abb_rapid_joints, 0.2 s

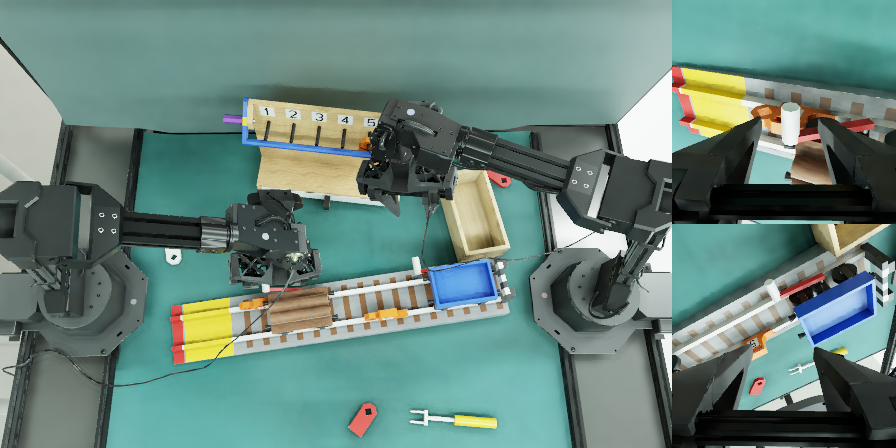R joints -23 16 -12 8 104 82, 117 -117 207, -28 -28 -92, -23 -91 35, 46. L joints 6 13 14 -1 80 -92, 25 136 95, -5 29 -96, 13 -95 -30, 42. Camera -198 26 1035, 33 -2 -94, -1 -100 1
T_ROB_R: MoveAbsJ [-23.2,16.4,-11.9,8.1,104.0,82.1], vmax, fine, tool0;
T_ROB_R: g_MoveTo 45.8;
T_ROB_L: MoveAbsJ [6.0,13.4,14.0,-0.7,79.8,-92.0], vmax, fine, tool0;
T_ROB_L: g_MoveTo 41.6;

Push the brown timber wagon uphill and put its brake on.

T_ROB_R: g_MoveTo 46.1;
T_ROB_L: MoveAbsJ [5.9,13.8,15.0,-0.4,78.3,-92.3], vmax, fine, tool0;
T_ROB_L: g_MoveTo 34.9;
